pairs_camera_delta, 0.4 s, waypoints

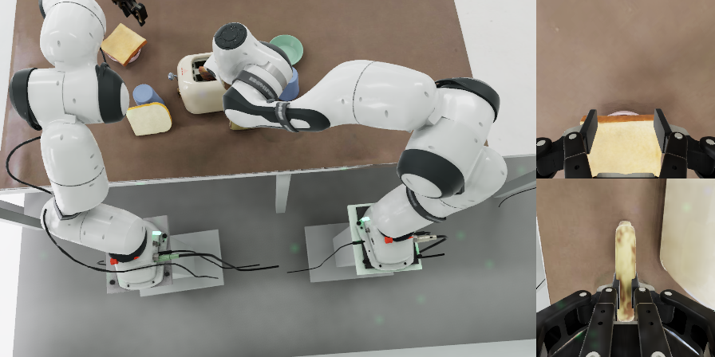R -68 -204 1108, 2 27 96, -14 -95 27, 14. L -436 -524 1247, 1 28 96, 81 57 -17, 60. Camera 1145, -1 -27 -96

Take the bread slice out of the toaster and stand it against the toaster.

R: position x=-11 y=-5 z=+1 rotation rx=-0.5 ry=-0.6 rz=+0.2 grip=-1 | L: position x=+0 y=+0 z=+0 rotation rx=+0.0 ry=-0.1 rz=+0.0
